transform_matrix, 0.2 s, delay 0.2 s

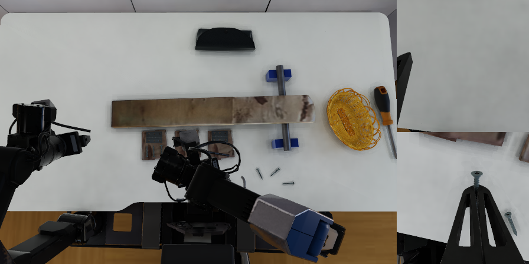R 171 12 63, 20 8 -98, 28 -96 -2, 4. L 221 328 121, 25 5 -97, 21 -98 0, 94. Camera 151 2 840, 14 1 -99, 3 -100 0
right matrix: 0.939 0.277 0.205 0.171 0.265 -0.961 0.084 0.012 0.220 -0.025 -0.975 0.063; gripper: 0.004
left matrix: 0.946 0.206 0.252 0.221 0.200 -0.979 0.051 0.328 0.257 0.002 -0.966 0.121; gripper: 0.094

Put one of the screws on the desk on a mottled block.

right matrix: 0.975 0.068 0.211 0.205 0.064 -0.998 0.024 0.055 0.212 -0.010 -0.977 0.041; gripper: 0.000
left matrix: 0.946 0.206 0.251 0.221 0.200 -0.979 0.052 0.328 0.257 0.001 -0.967 0.121; gripper: 0.095
